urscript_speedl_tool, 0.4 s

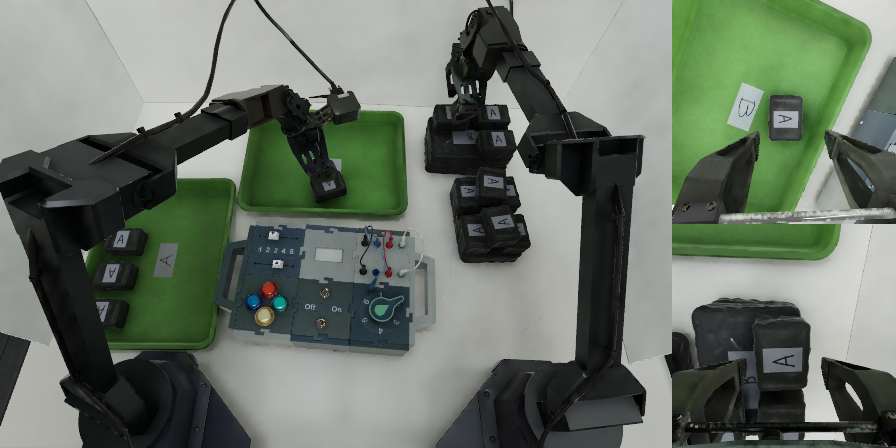R 237 624 584, -1 100 6, 1 -6 100, 66. L -41 629 446, 30 95 10, 35 -2 -94, 66. Camera 746, -2 90 44, 100 2 0

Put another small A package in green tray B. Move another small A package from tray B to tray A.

speedl(in_tool([-0.002, -0.001, 0.037, 0.00, 0.00, 0.00]), a=5) # right
rq_move(0) # right
speedl(in_tool([-0.007, -0.001, 0.094, -0.01, -0.60, 0.01]), a=5) # left
rq_move(0) # left
